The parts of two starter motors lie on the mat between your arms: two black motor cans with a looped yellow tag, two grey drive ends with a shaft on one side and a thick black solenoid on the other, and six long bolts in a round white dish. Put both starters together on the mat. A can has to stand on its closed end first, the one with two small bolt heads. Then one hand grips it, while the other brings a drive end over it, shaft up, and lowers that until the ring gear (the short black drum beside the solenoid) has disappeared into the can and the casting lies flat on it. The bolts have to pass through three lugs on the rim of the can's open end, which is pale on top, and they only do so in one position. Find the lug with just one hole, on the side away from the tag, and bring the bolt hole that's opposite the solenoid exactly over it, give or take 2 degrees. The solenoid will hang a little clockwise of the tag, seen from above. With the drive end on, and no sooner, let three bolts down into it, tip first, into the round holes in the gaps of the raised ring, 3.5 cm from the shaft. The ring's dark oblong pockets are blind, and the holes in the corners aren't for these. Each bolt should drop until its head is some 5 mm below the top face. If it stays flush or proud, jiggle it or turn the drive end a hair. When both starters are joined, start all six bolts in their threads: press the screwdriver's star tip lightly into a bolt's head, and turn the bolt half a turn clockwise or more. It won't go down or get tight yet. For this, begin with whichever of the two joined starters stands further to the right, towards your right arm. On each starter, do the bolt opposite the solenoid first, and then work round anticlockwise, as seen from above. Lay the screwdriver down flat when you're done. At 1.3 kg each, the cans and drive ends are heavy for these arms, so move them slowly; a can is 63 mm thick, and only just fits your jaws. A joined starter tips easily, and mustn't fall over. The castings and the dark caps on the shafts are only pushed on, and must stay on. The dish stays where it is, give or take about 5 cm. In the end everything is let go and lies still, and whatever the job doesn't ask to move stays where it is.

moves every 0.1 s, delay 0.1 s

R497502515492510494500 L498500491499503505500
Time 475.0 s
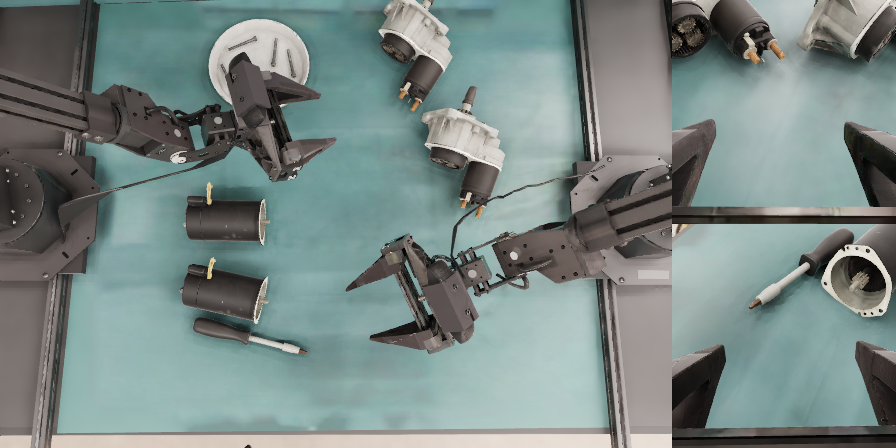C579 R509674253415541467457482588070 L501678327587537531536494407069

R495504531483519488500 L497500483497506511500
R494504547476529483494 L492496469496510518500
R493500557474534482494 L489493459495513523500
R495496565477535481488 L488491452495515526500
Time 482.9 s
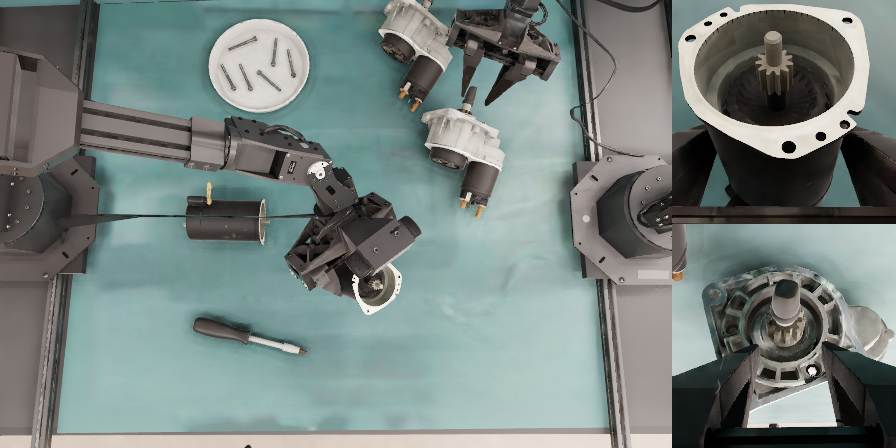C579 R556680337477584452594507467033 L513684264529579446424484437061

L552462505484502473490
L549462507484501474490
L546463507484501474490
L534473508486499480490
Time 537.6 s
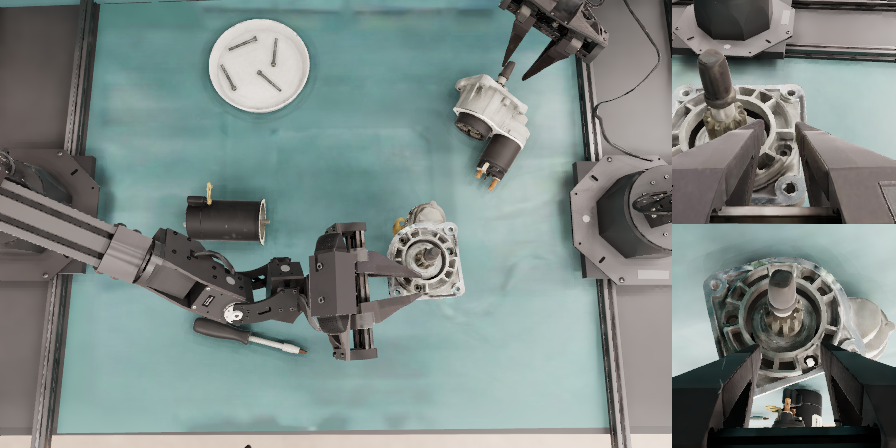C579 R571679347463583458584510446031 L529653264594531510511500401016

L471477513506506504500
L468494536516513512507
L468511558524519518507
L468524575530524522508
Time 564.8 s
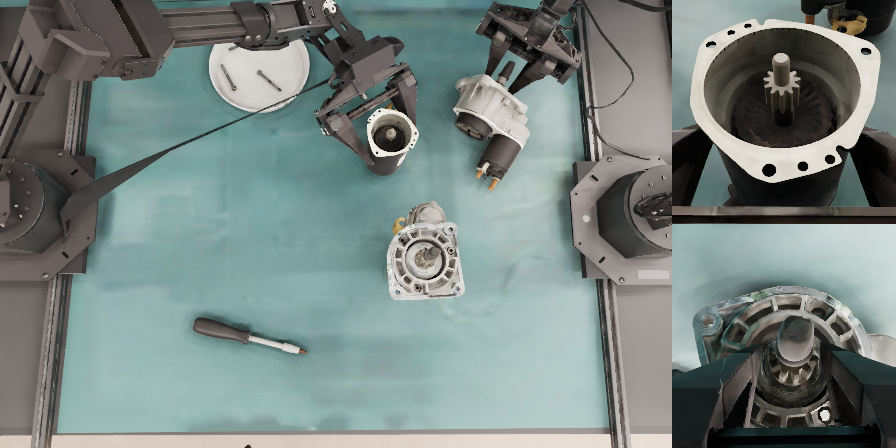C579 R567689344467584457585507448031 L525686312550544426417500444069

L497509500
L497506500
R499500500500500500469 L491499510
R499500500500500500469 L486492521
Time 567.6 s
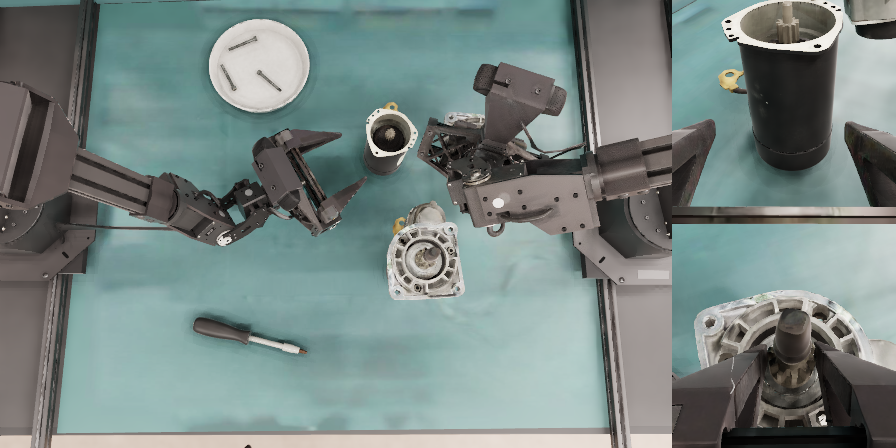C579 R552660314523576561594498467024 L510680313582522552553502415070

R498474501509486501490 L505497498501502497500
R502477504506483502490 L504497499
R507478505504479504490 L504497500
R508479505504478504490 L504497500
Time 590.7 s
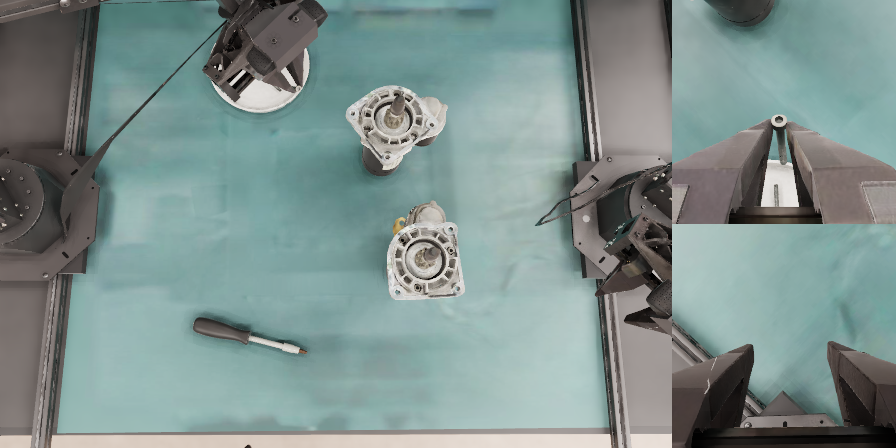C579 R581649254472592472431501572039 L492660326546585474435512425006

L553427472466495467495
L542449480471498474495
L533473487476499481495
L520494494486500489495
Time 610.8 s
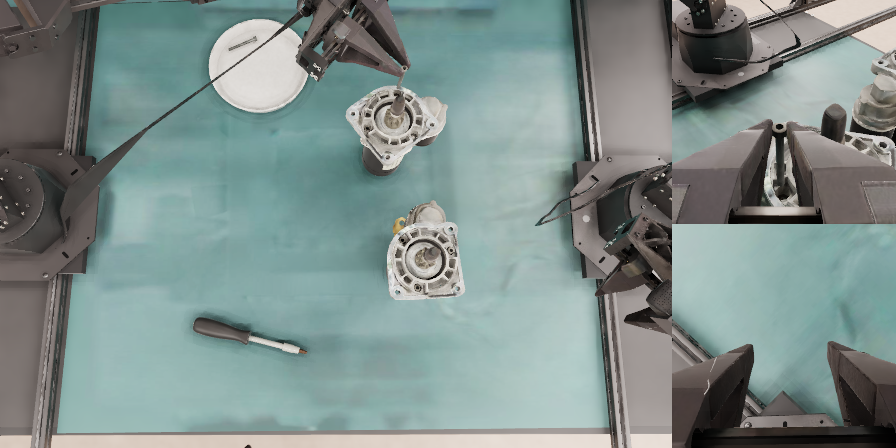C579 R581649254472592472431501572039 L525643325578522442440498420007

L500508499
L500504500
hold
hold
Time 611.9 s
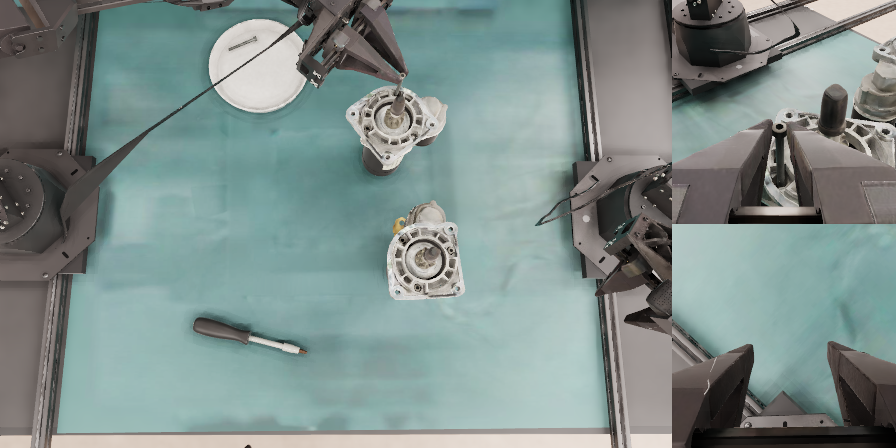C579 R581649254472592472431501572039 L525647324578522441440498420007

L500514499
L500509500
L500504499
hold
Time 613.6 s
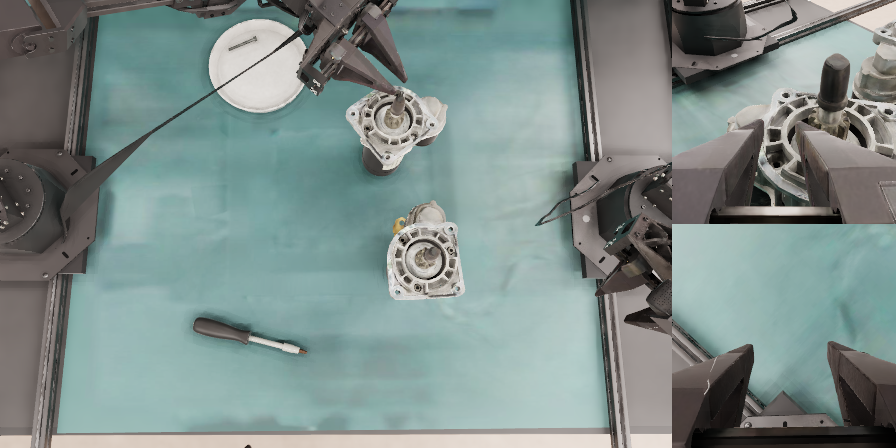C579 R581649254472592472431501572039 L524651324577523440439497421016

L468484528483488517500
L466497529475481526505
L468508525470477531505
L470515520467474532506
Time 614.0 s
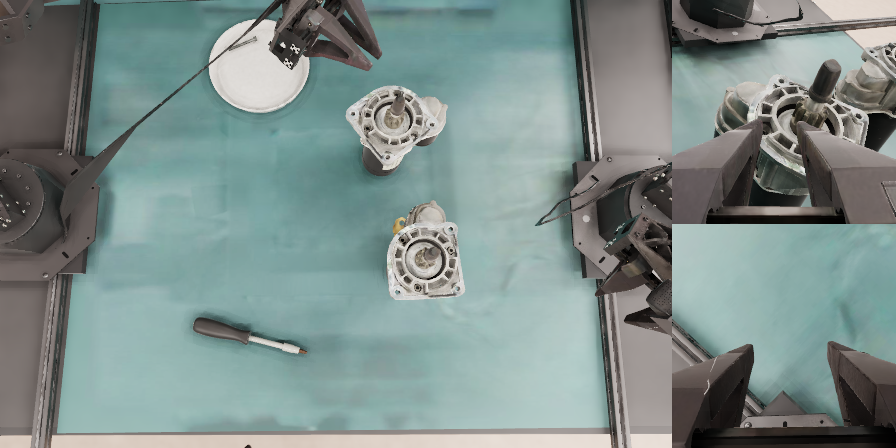C579 R581649254472592472431501572039 L515648330580528446456465417019

L471518518466472531500
L470520518466470529505
L469520519467469527500
L468520520468467525500
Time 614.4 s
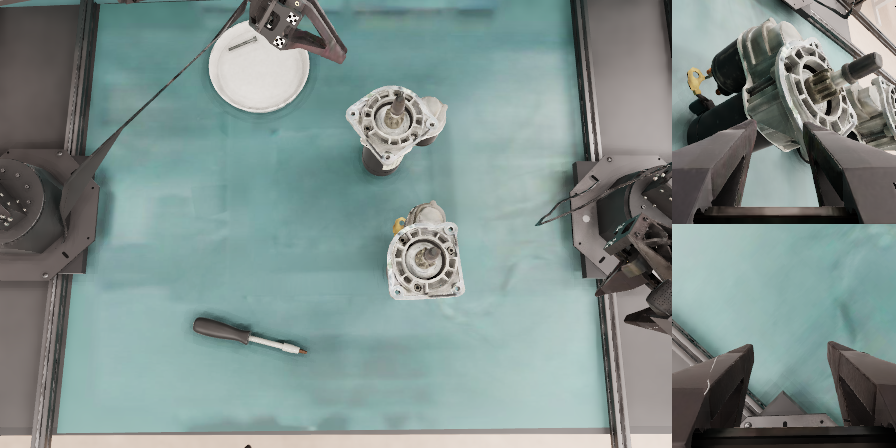C579 R581649254472592472431501572039 L505654335583539459505423436025

L467521521468465524500
L465522521469462523500
L464523521469461522500
L463526522471459520500
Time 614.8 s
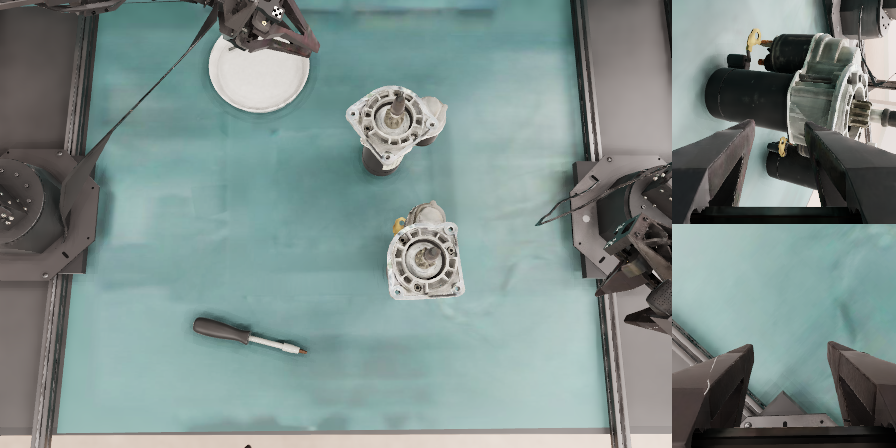C579 R581649254472592472431501572039 L494660341583551477548414485026

L462528522472458518500
L461529521473457516495
L460530521473456515495
L461529521473456513495
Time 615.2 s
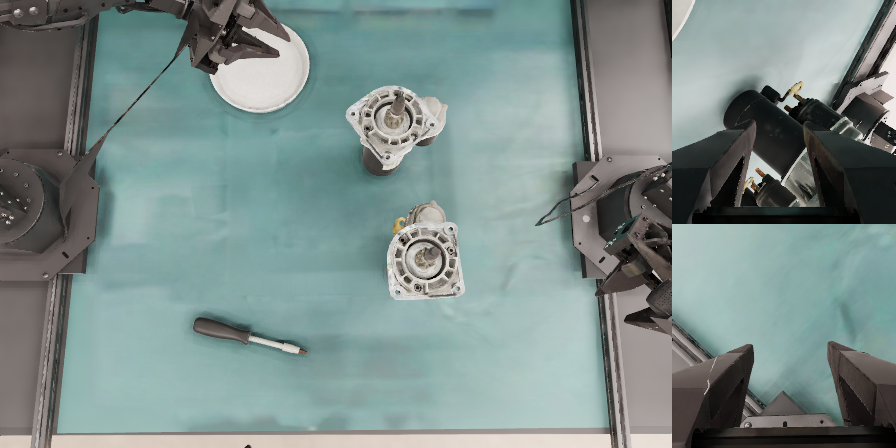C579 R581649254472592472431501572039 L483668346578563498557431545024

L462528520474456511500
L462527519474458508500
L463527517473459507500
L462527517472459507500
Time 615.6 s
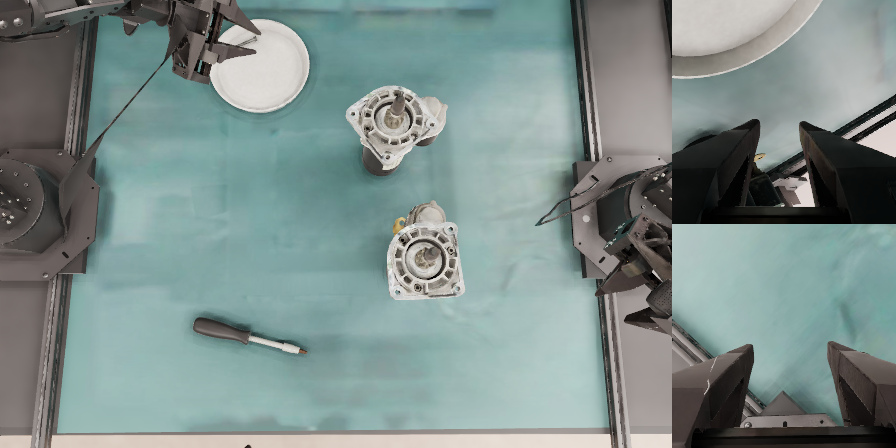C579 R581649254472592472431501572039 L472676352567573513525461589021

L462528516472459507500
L465532518474460507500
L469536519474460507500
L487535520484475505500
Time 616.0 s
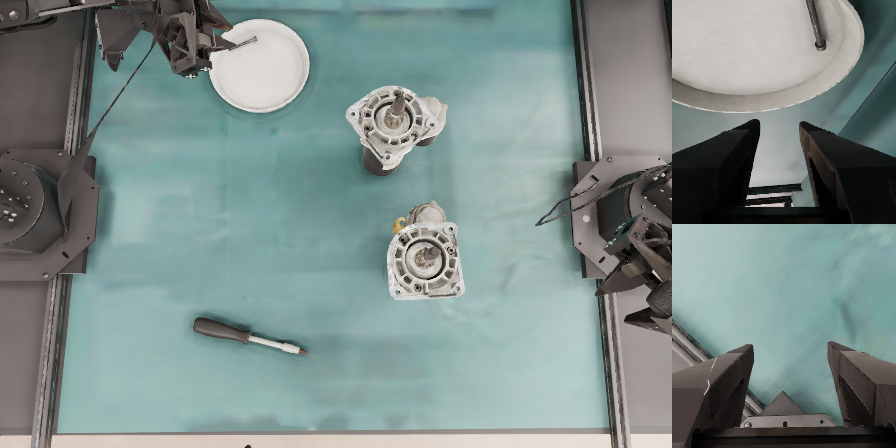C579 R581649254472592472431501572039 L461683358555582518475495597021

L504529522495489502500
L507520516500496501500
L503512509
L500507504
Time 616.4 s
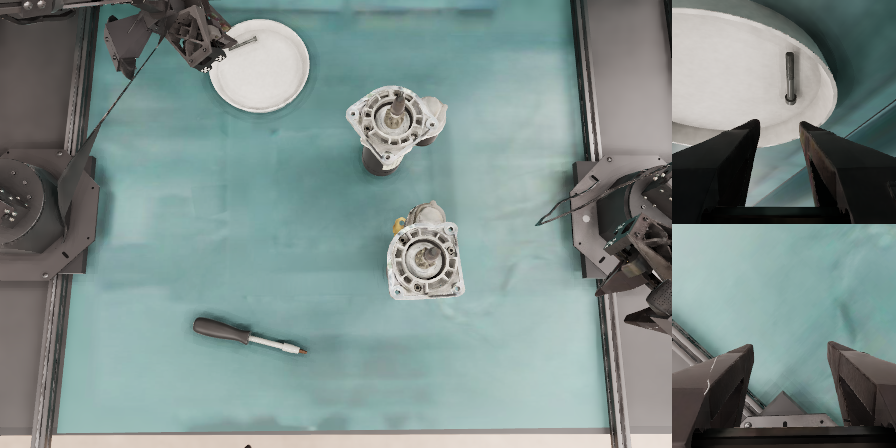C579 R581649254472592472431501572039 L461690363550584520460502591021

L500506502
L500505502
L499506502
L499504501
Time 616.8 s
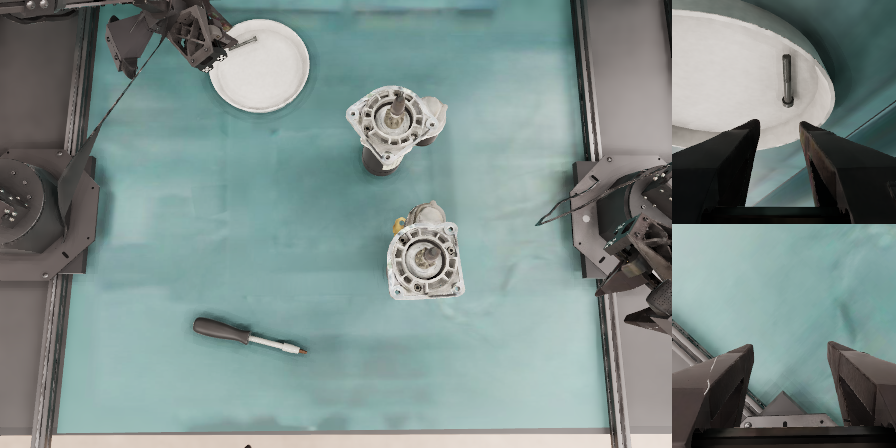C579 R581649254472592472431501572039 L461691364550584520459502591021

L499502501
hold
hold
hold
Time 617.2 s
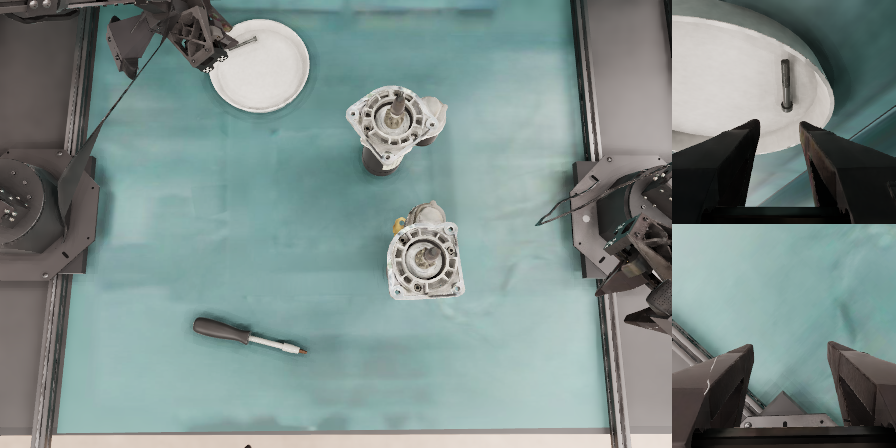C579 R581649254472592472431501572039 L461692364549585520459502591021

L503508503
L507515506500499500500
L509520506
L510520505
L510516502
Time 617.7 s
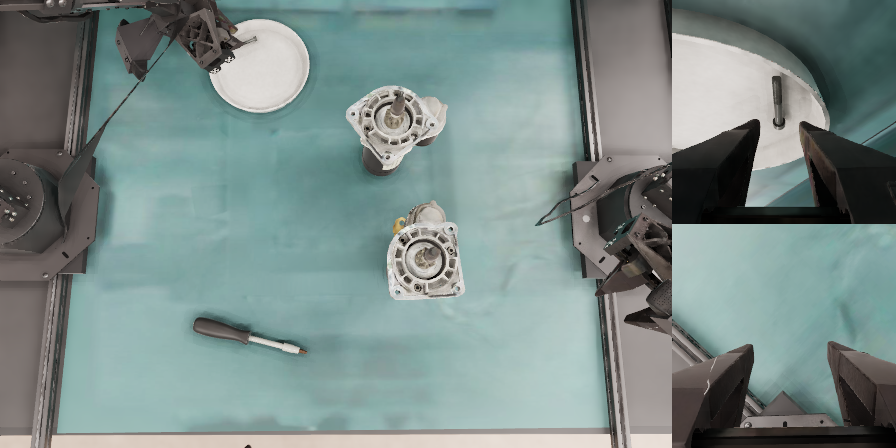C579 R581649254472592472431501572039 L463697366549585520458503591021

L508511502
L504506500
L501503500
L499502500
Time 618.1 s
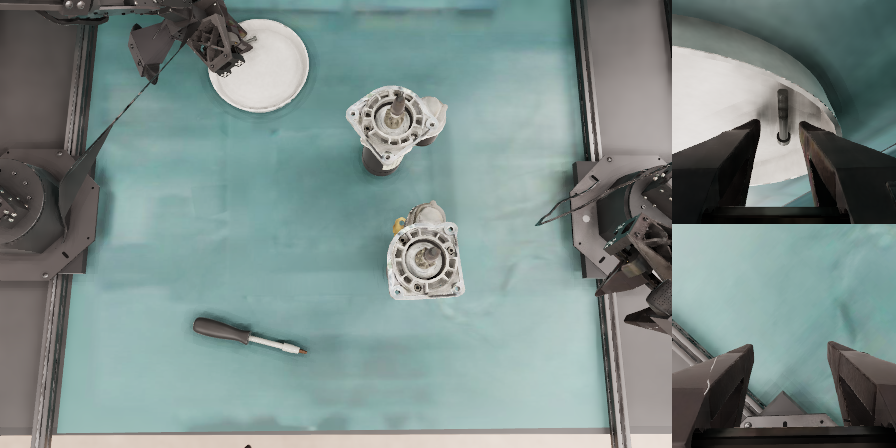C579 R581649254472592472431501572039 L466700366549585520458503591020

hold
hold
hold
L499501499499499501480
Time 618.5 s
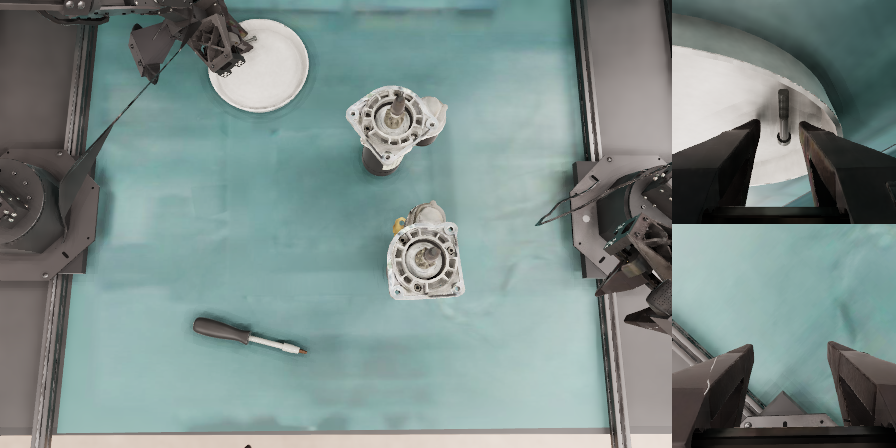C579 R581649254472592472431501572039 L466700366549585520459502591020

L499501499499499501480
L500500499500500500491
L500500499
hold
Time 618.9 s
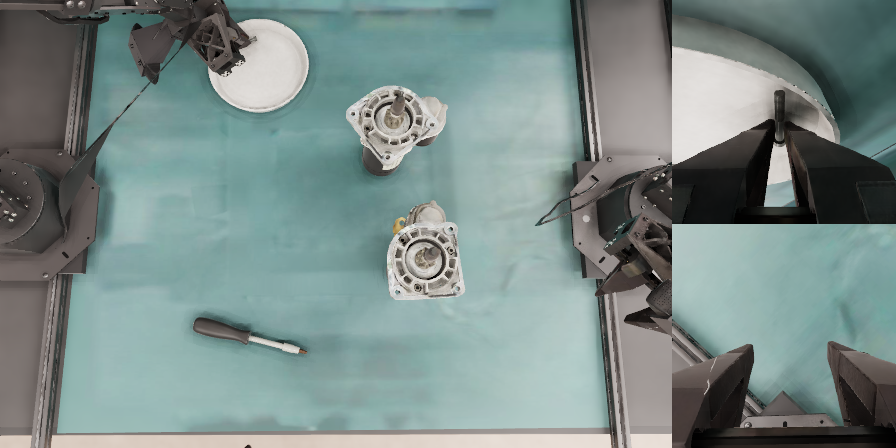C579 R581649254472592472431501572039 L465700367549585520458502591004

hold
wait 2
L499493499
L499486499
L501483494500506500498
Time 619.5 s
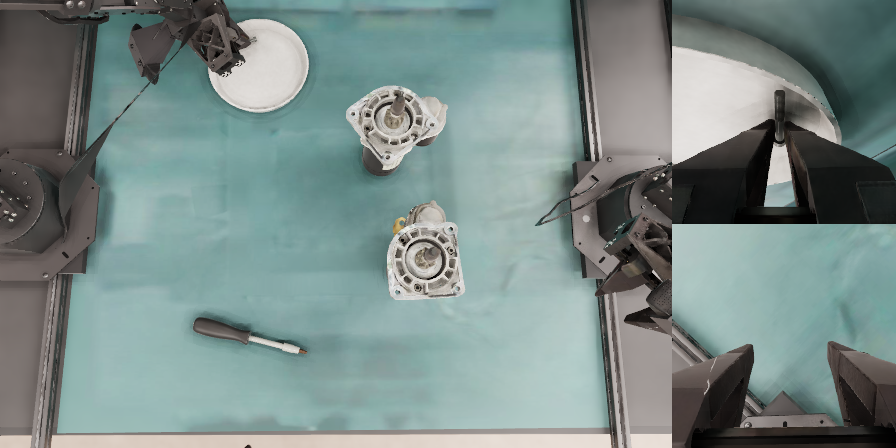C579 R581649254472592472431501572039 L465700366549585520458503591004

L505482491501512499498
L509487482501523499498
L512490475501532498498
L511497484501523498498
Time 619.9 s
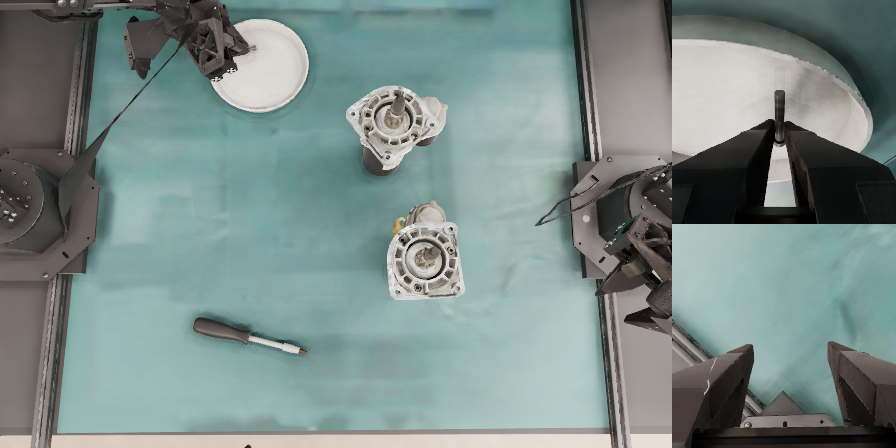C579 R581649254472592472431501572039 L466698360550586509477503597004

L508505495501510498498
L505508502
L504508503
L503503503
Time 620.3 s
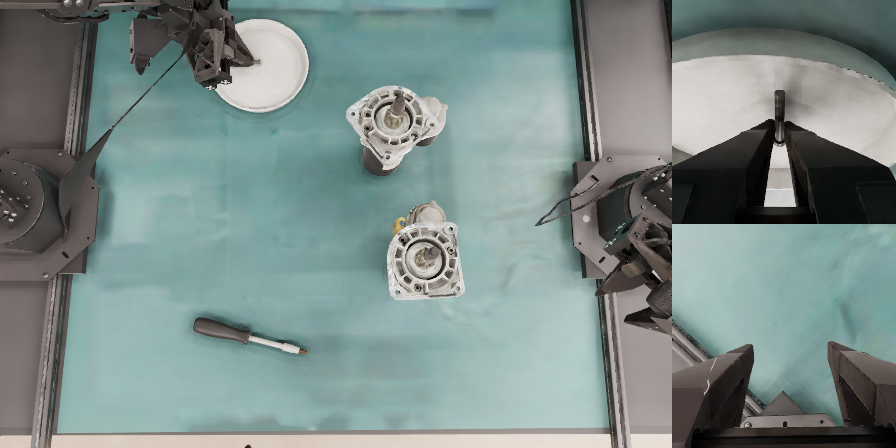C579 R581649254472592472431501572039 L467700356552585501492504600004

L503500502
L502500502501500499514
L502500501500500499511
L502499501500500499508
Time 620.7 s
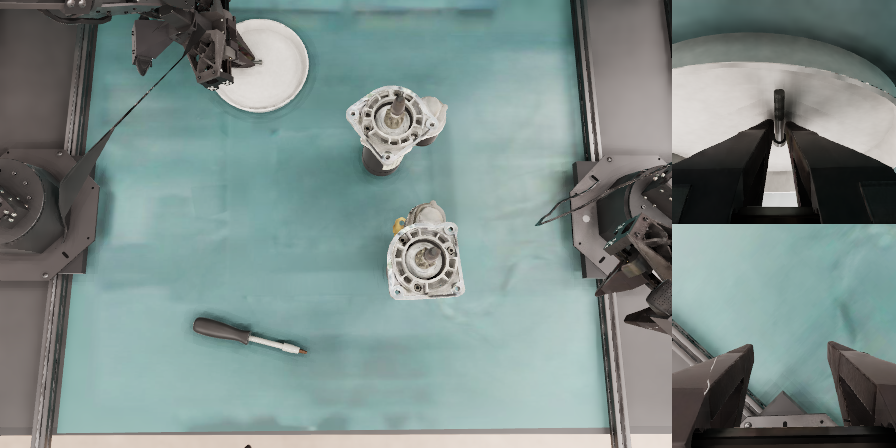C579 R581649254472592472431501572039 L468700357553585502491503600009

hold
hold
hold
L495489501
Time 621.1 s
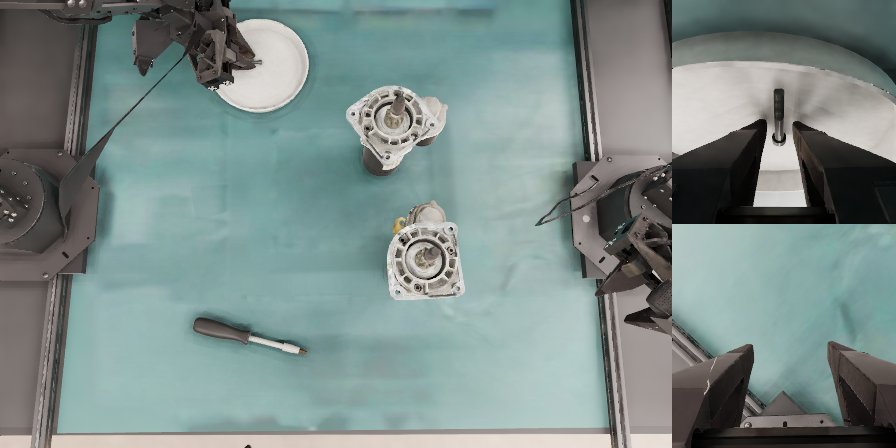C579 R581649254472592472431501572039 L468700357553585502491503600013

L489479499
L489474498506512503500
L491476495512523507500
L498484493517536511506
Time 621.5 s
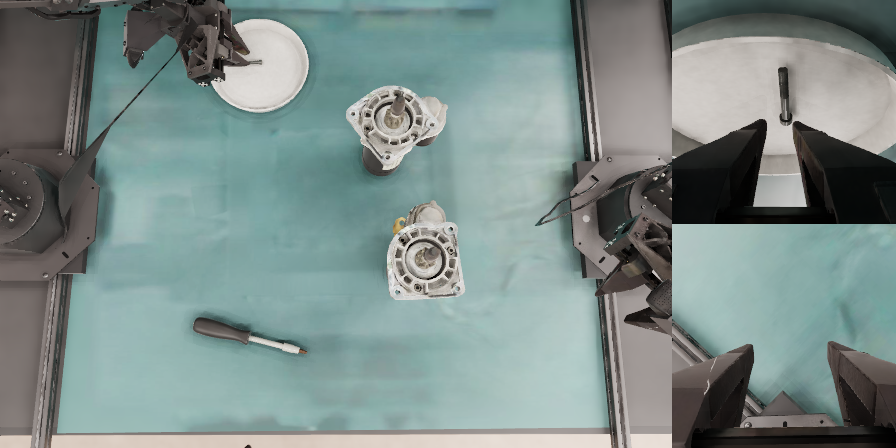C579 R581649254472592472431501572039 L465696355551586500500501600013

L507487494520544512506
L512489494520548513507
L512491496519549514500
L512494498516549515506
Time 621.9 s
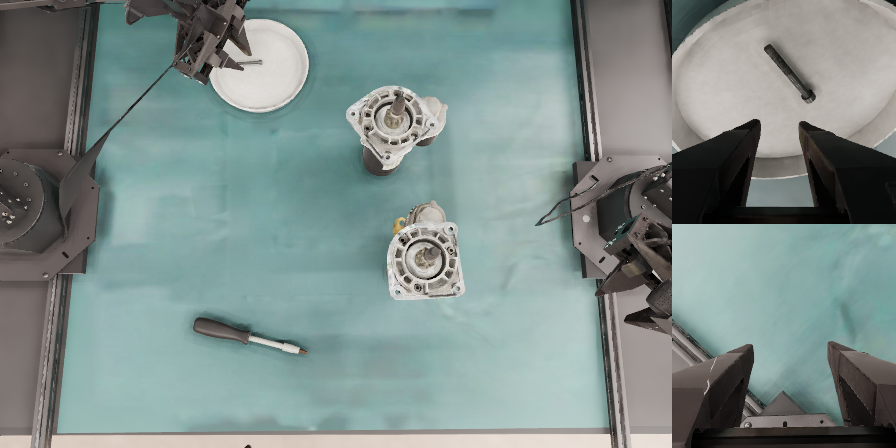C579 R581649254472592472431501572039 L465693353536593496551484585021

L512495500514549516500
L513493501510550516500
L513493500507550517500
L513493501504550517500
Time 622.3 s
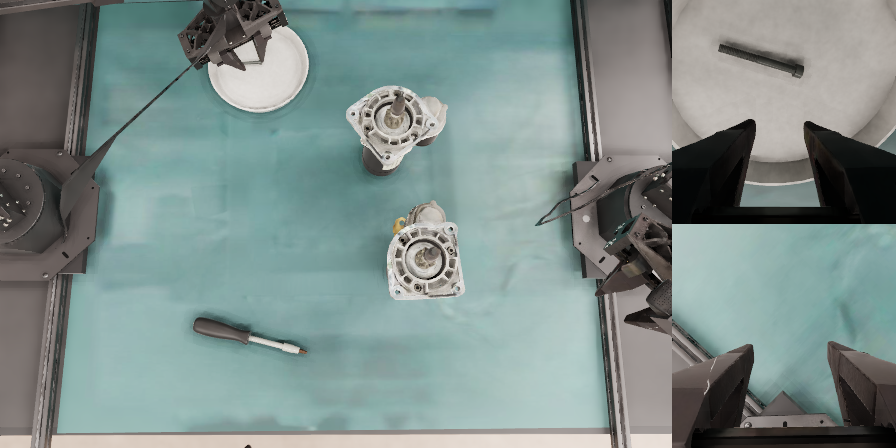C579 R581649254472592472431501572039 L467692352513599493593490536025

L513493501502550518500
L513493503500549519495
L514491505498548519495
L514491508495548518495
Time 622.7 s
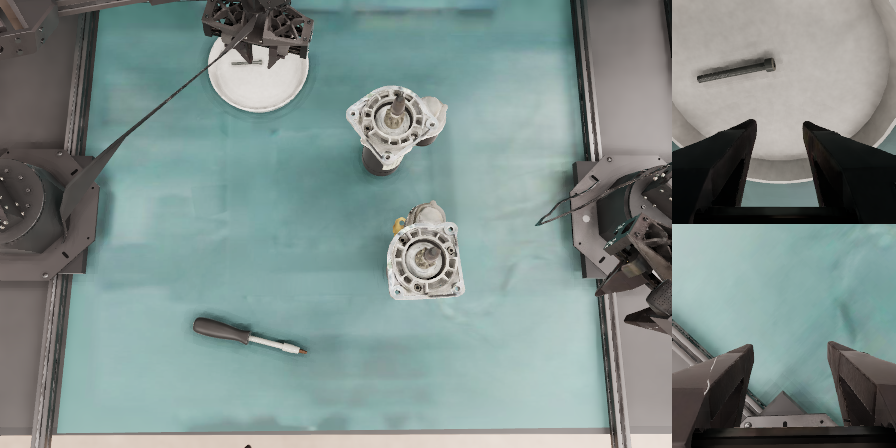C579 R581649254472592472431501572039 L470691353486599492596512475023

L514490511493547518500
L514489513489546517500
L513489513486546517500
L510489511482543515500
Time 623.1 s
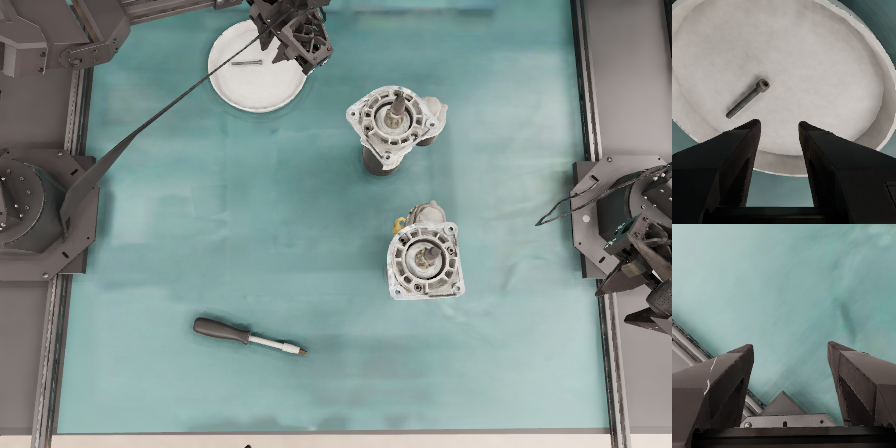C579 R581649254472592472431501572039 L473690357460592495560522423020

L508490510481539513500
L504493506484530510500
L500496505487522507500
L497502502494512503500
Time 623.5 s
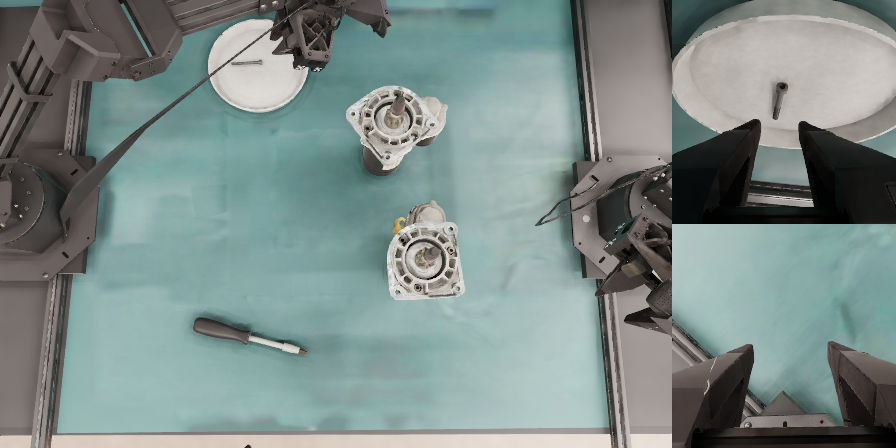C579 R581649254472592472431501572039 L474690360444583495516505401020

L493507501499505500500
L495503501
L498495501
L500488503
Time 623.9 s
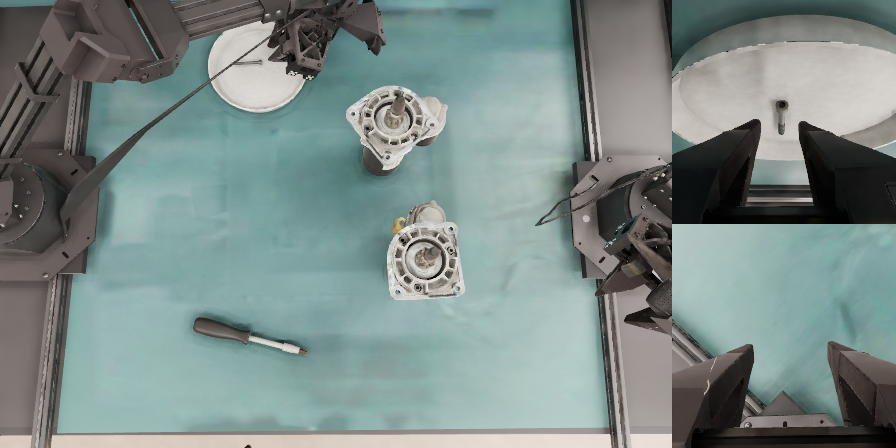C579 R581649254472592472431501572039 L472695359441581495509501400020

L500487503
L501486503
L501486502
L501488502
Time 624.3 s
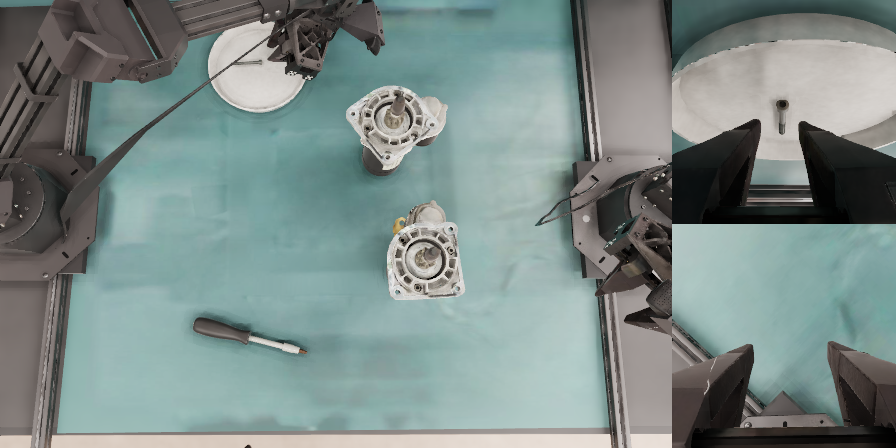C579 R581649254472592472431501572039 L472694359442581496509501400020

L500493501
L500497500
hold
hold
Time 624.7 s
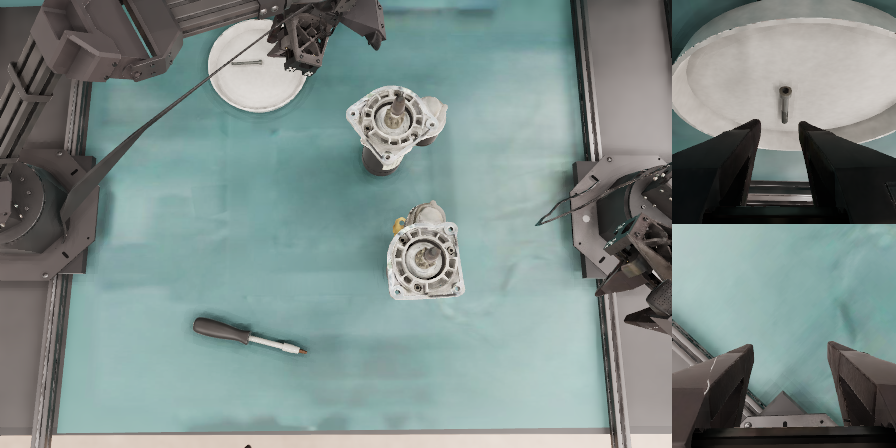C579 R581649254472592472431501572039 L472692360443582497508502400020

hold
L497505499
L494509498500501499500
L490514498
L489516498500502499500
L489517499
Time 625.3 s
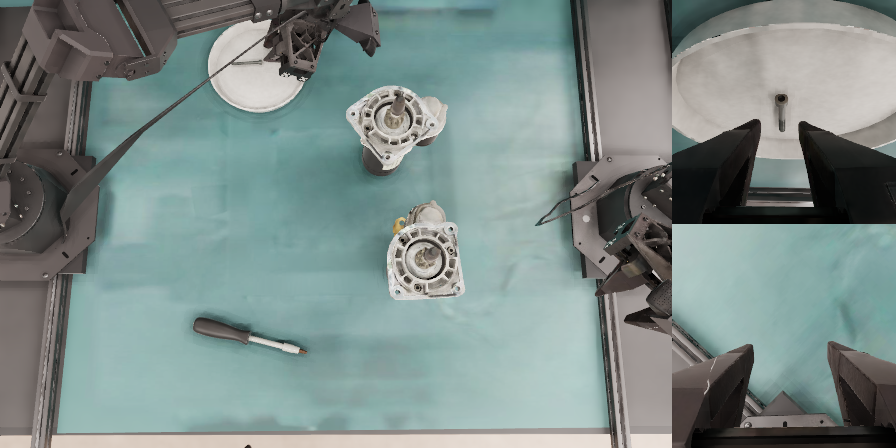C579 R581649254472592472431501572039 L470695359443582498507502400020

L489515501
L491512501
L493510502
L495506502
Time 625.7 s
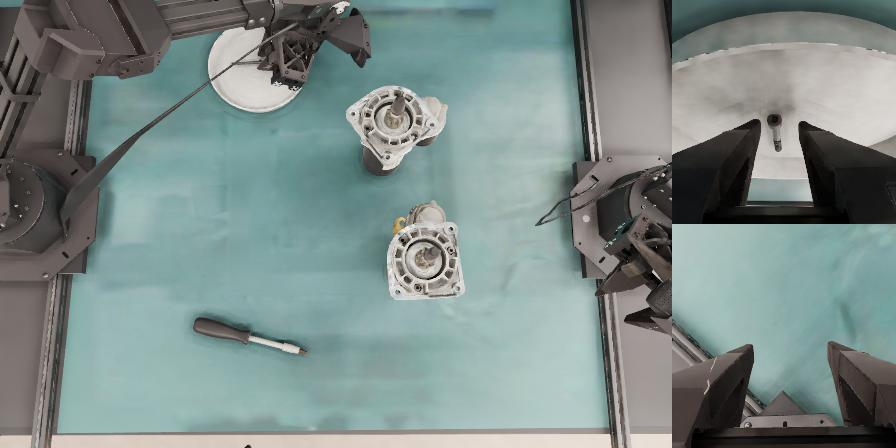C579 R581649254472592472431501572039 L468699358444583499505502400020

L497503503
L497501503
L497501503
L498501503
L498502503
L498501502500499500481
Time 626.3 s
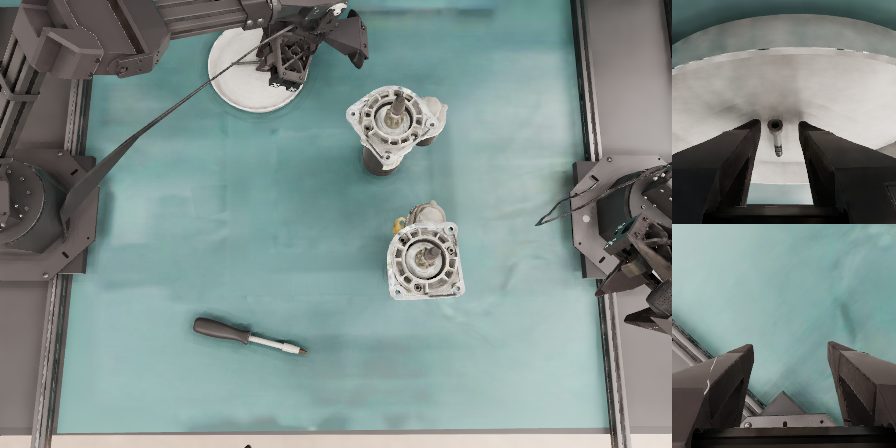C579 R581649254472592472431501572039 L467700358444583499505502400020

L499501501500499500481
L500501500500499500492
L500501499500500500494
L500501500500500500494
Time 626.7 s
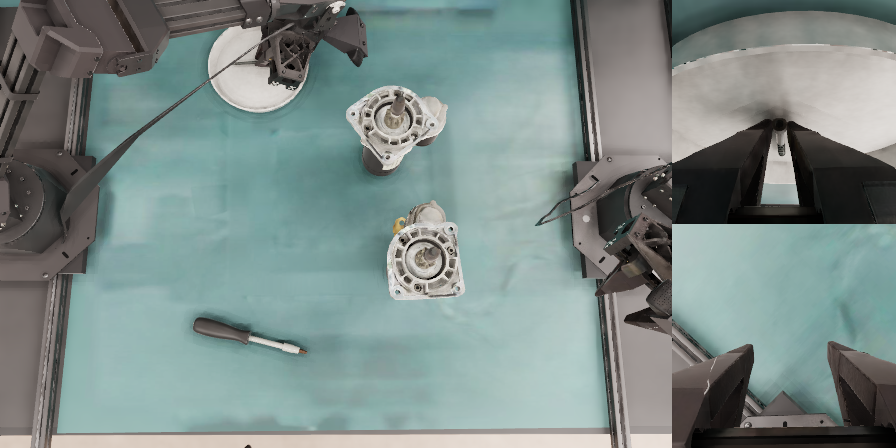C579 R581649254472592472431501572039 L467700359444583498506502400007

L499501500500500500494
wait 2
L500490500
L499478500
L509459497506497496494
L518445494512495491494
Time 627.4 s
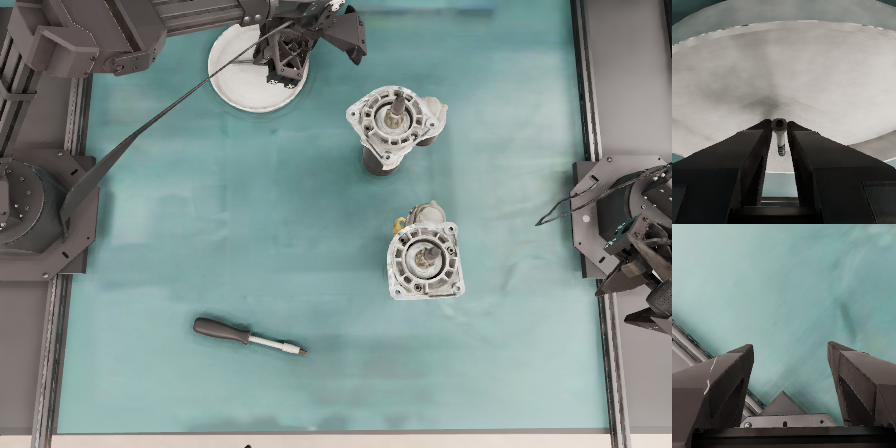C579 R581649254472592472431501572039 L466697358443582498507502400007

L532435486523492483494
L544431475531491478494
L543430465534493477494
L537429462533496478494
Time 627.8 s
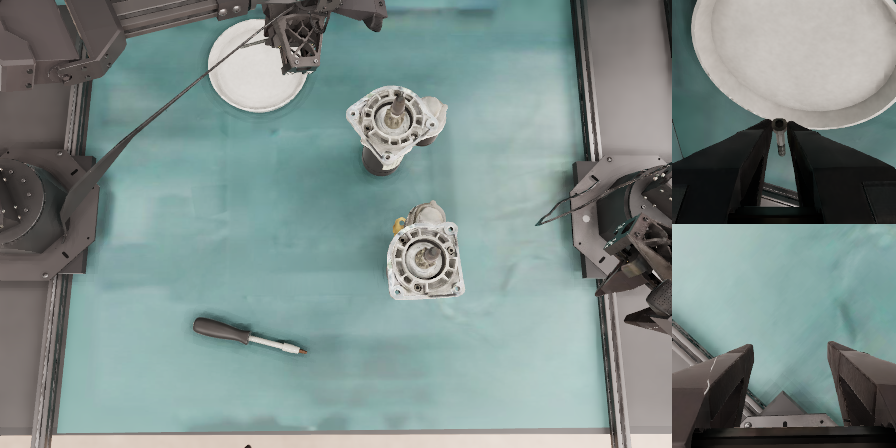C579 R581649254472592472431501572039 L476676355459590517523528407007

L537431465531499474494
L541433468530501470494
L556447473524504464494
L569459475519506460494
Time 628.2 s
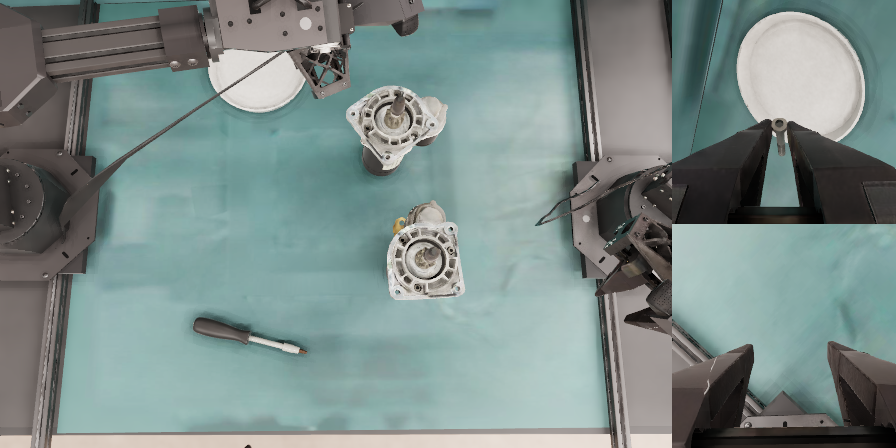C579 R581649254472592472431501572039 L490653345487586549541550423007

L577470476511508458494
L580474473506510457494
L574474463500510458494
L568474453497509460494
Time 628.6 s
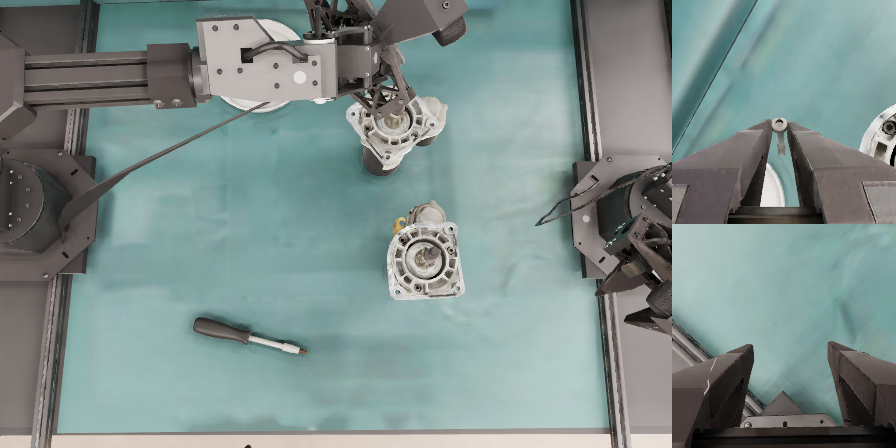C579 R581649254472592472431501572039 L516642338532574559559533426007

L541476443496503467494
L516479438496497473494
L499495449498495484494
L494507465501496492494
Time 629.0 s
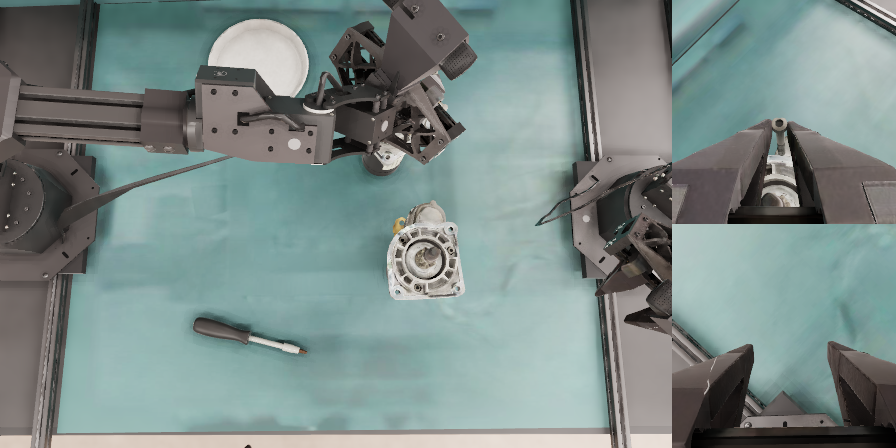C579 R581649254472592472431501572039 L529636321558560556568503427007

L497520484502498499494
L500523494
L503517496503501502494
L504511495502502502494
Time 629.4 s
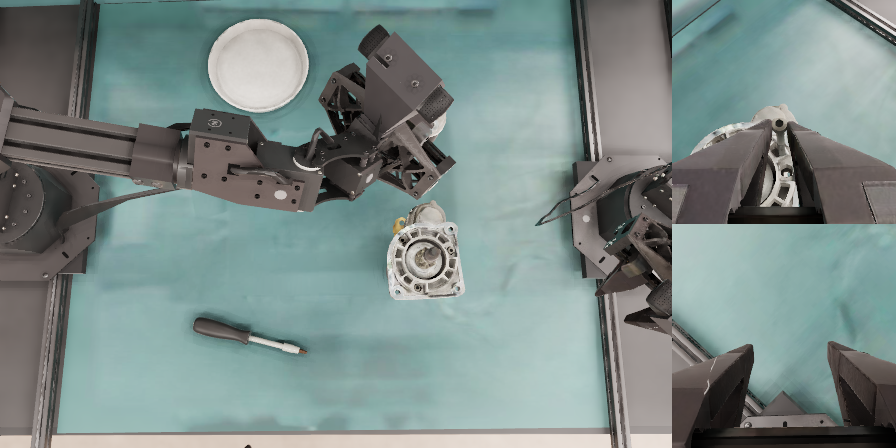C579 R581649254472592472431501572039 L527640316558557558571499430007

L504508496502502502494
L504507496
L504507496
L504507495
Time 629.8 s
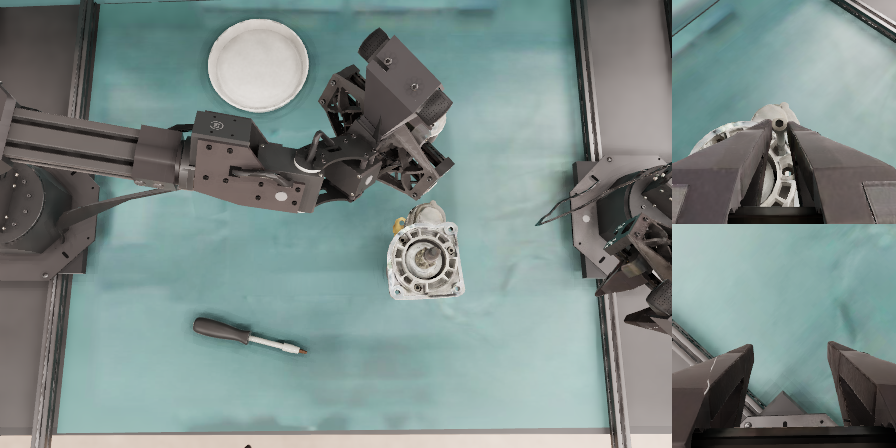C579 R581649254472592472431501572039 L527641316558557558571500429007

L504505496
L503502496
L502500497
L501499498
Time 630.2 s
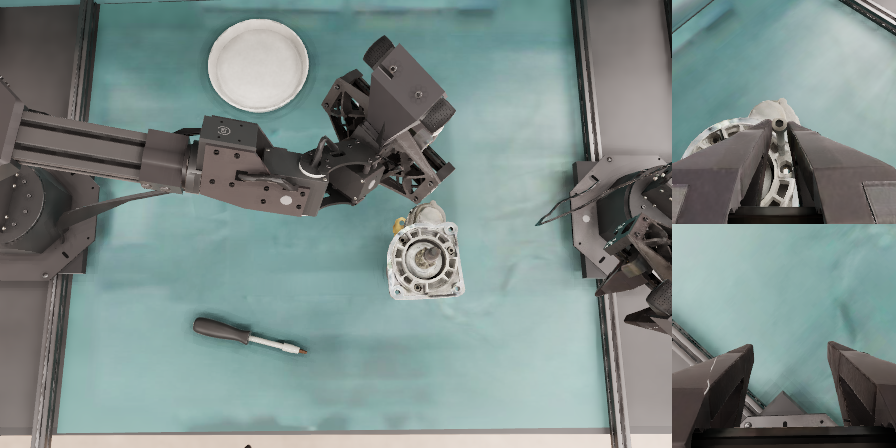C579 R581649254472592472431501572039 L528643315558557558570502429007

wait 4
L500502499
L500505497
L500508498
L499510498499500501494
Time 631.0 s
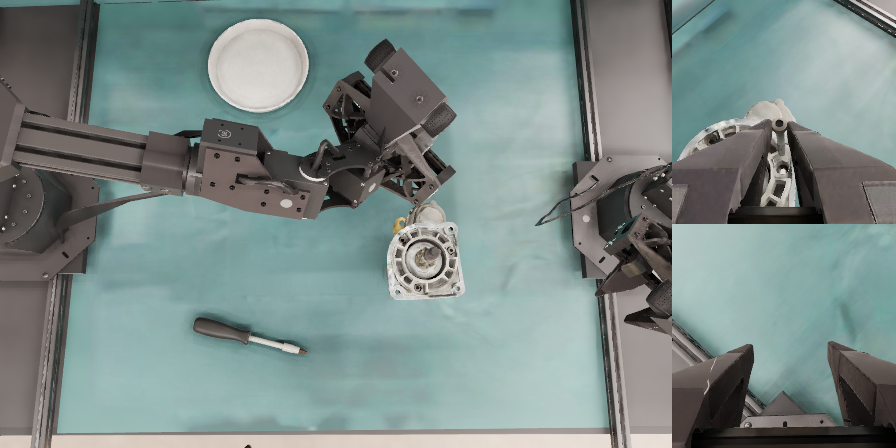C579 R581649254472592472431501572039 L529642314558557558570502428007

L498514499
L498514500
L498512500
L497508501
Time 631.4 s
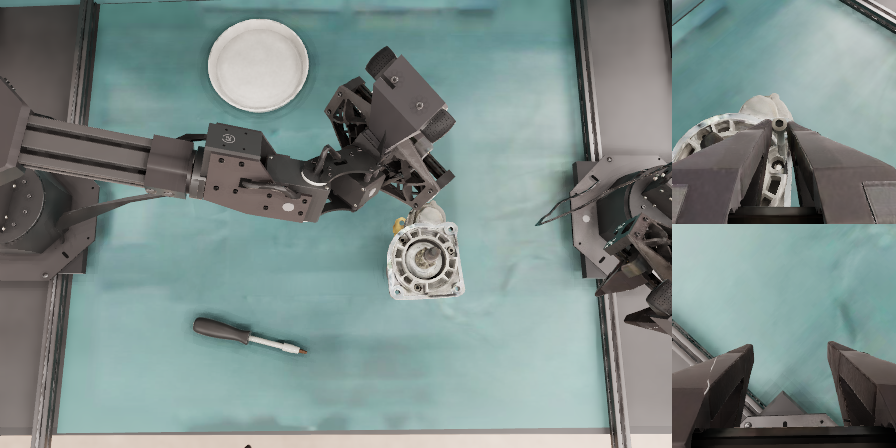C579 R581649254472592472431501572039 L529645314559557558569502428007

L497506501
L497505501
L498505500
L498504501
L498504501
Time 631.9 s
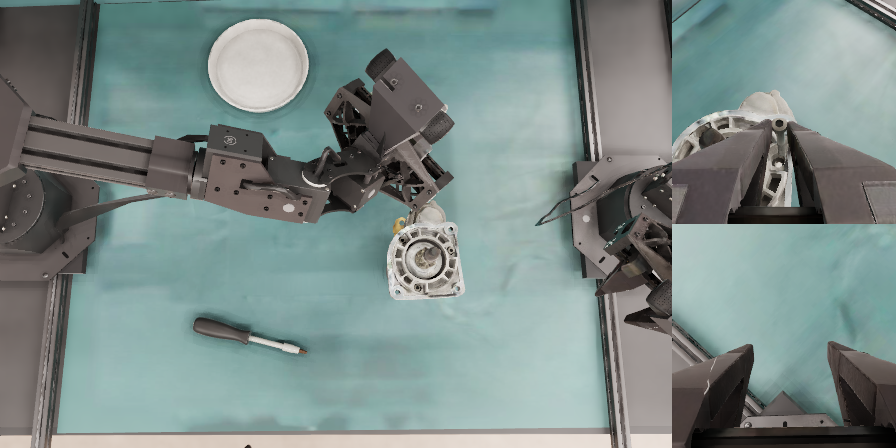C579 R581649254472592472431501572039 L529646314558557558569502428007

L498502501
L499501500
hold
hold
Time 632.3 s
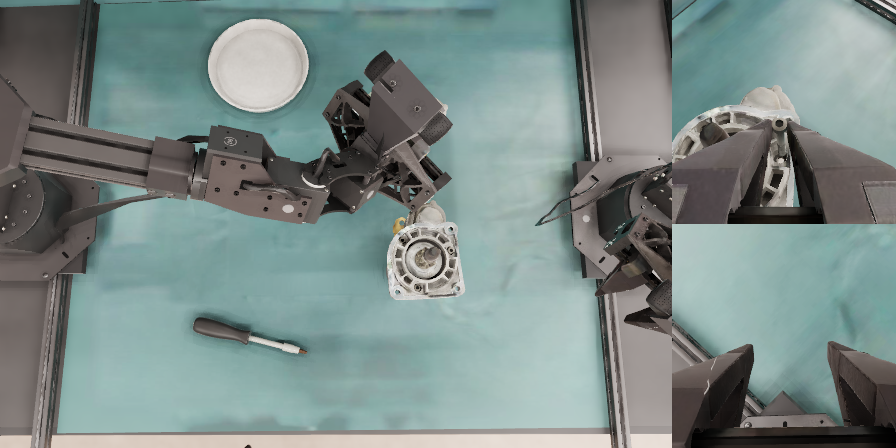C579 R581649254472592472431501572039 L528647314558558558569502428007

hold
L500501501
L499503501
L499506502
L499509501
L500512501
